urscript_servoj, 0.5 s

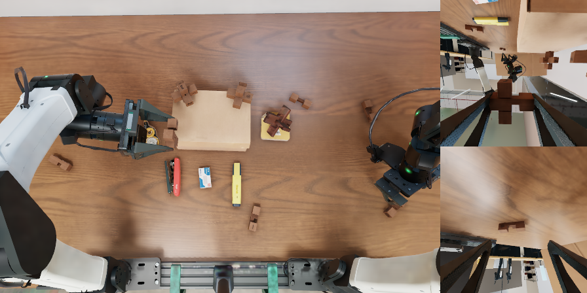R joints -27 105 64 -62 26 -57, 195 -439 66, -38 -28 -88, 53 -85 4, 88. L joints 2 111 75 -82 74 -64, 302 113 197, -5 -96 -26, 100 -5 -1, 61. Camera 145 4 705, 25 1 -97, 0 -100 -1
servoj([-0.4785, 1.8395, 1.1128, -1.0775, 0.4476, -0.9986]) # right
rq_move(9) # right
servoj([0.0406, 1.9288, 1.3176, -1.4240, 1.2902, -1.1122]) # left
rq_move(85) # left

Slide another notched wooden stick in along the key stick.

servoj([-0.4784, 1.8678, 1.0750, -1.0740, 0.4576, -1.0081]) # right
rq_move(198) # left
